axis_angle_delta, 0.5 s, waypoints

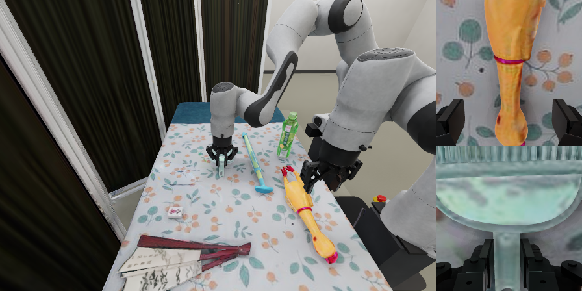R 594 1 25, 1 0 -100, -100 -1 -1, 20. L 319 249 165, 0 0 -100, -99 -15 0, 66. Camera 580 596 550, 4 -81 -59, -100 -5 0

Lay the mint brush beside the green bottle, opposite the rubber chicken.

right position: -0.7 -0.7 4.1; rotation: 0.99 0.07 0.14 0.2; gripper: 0.0
left position: 0.0 -0.1 0.0; rotation: -0.11 -0.30 0.95 0.4; gripper: 6.6
